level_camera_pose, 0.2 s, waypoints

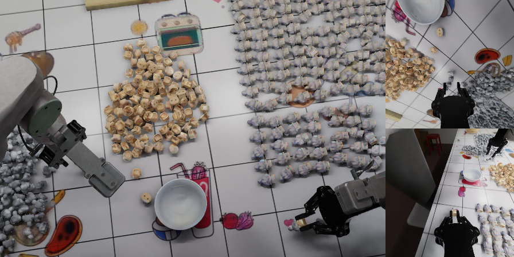R 200 855 120, -75 62 -26, -32 0 95, 13. L -226 851 247, 0 100 0, -63 0 -77, 36. Camera 894, 0 95 33, 100 0 0
R550714280425562474468500595013 L444713312500600500437500423036

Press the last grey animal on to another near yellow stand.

R550715280425561474468500595000 L443715312500600500439499421028
